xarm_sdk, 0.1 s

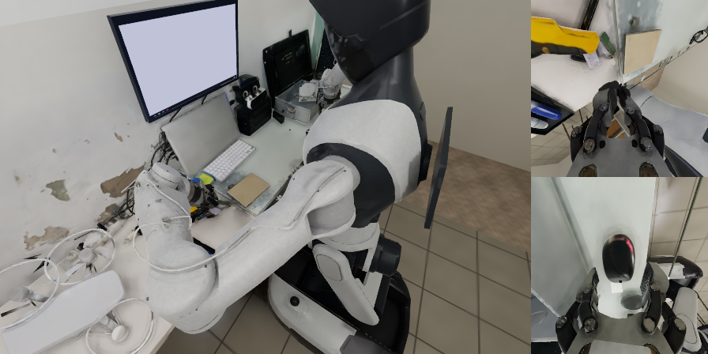R 282 -644 32, 2 -21 -98, -100 6 -3, 76. L 363 234 112, -8 -57 -82, -10 -81 58, 0. Camera -45 530 747, 37 -57 -74, -83 -55 1
right.set_servo_cartesian([282.1, -643.7, 32.4, -178.2, -12.2, -94.0])
right.set_gripper_position(536)
left.set_servo_cartesian([363.5, 234.4, 112.0, 144.8, 0.4, -7.4])
left.set_gripper_position(0)

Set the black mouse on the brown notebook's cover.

right.set_servo_cartesian([283.2, -643.1, 27.2, -178.1, -12.2, -94.0])
right.set_gripper_position(538)
left.set_servo_cartesian([363.6, 234.5, 112.0, 144.8, 0.3, -7.4])
